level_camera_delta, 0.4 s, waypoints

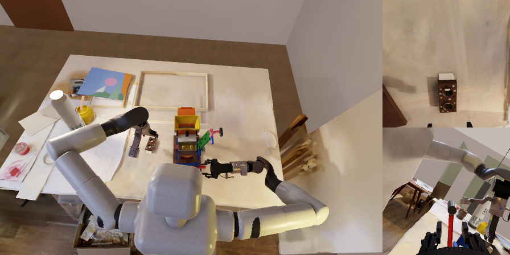R 82 968 445, -97 -21 -15, -3 -50 87, 33. L -196 1062 680, 6 96 26, -97 0 22, 59. Camera 1152, 2 82 57, 100 -3 0

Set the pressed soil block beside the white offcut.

done
